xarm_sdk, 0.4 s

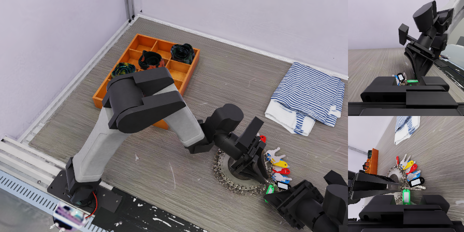R 178 -153 25, 59 51 -62, -8 -73 -68, 18. L 230 -123 27, -21 -96 -19, -98 21 3, 17. Camera -126 -3 719, 53 22 -82, 40 -92 1
right.set_servo_cartesian([178.3, -153.1, 24.5, -132.4, -22.9, -29.4])
right.set_gripper_position(206)
left.set_servo_cartesian([230.3, -123.0, 26.6, 169.9, -79.1, -92.3])
left.set_gripper_position(191)

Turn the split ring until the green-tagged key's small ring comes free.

right.set_servo_cartesian([178.2, -153.0, 24.4, -132.4, -22.9, -29.4])
right.set_gripper_position(0)
left.set_servo_cartesian([231.0, -125.9, 21.7, 170.0, -79.2, -92.4])
left.set_gripper_position(0)
